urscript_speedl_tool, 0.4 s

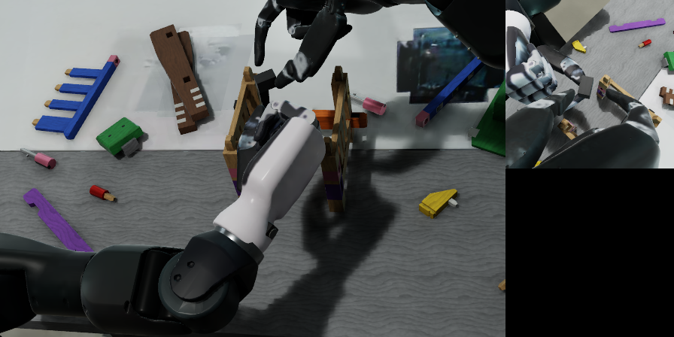R -79 494 522, -59 73 -34, -51 -1 86, 33, tips 3 86 174, 5 142 185, -7 91 119, -28 92 121, -46 95 119. L -88 537 511, -31 5 95, 95 -6 31, 5, tips 14 111 162, 16 143 168, 22 103 108, 41 105 108, 58 110 105. Camera 720, -15 77 62, 98 19 0

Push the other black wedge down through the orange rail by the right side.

speedl(in_tool([0.004, -0.001, 0.025, 0.00, 0.00, -0.01]), a=5) # right
rq_move(181) # right
set_thumb([0.000, 0.000, 0.000]) # right
set_index([0.000, 0.000, 0.000]) # right
set_middle([0.000, 0.000, 0.000]) # right
set_ring([0.000, 0.000, 0.000]) # right
set_little([0.000, 0.000, 0.000]) # right
speedl(in_tool([0.000, 0.000, 0.000, 0.00, 0.00, 0.00]), a=5) # left
rq_move(255) # left
set_thumb([0.000, 0.000, 0.000]) # left
set_index([0.000, 0.000, 0.000]) # left
set_middle([0.000, 0.000, 0.000]) # left
set_ring([0.000, 0.000, 0.000]) # left
set_little([0.000, 0.000, 0.000]) # left
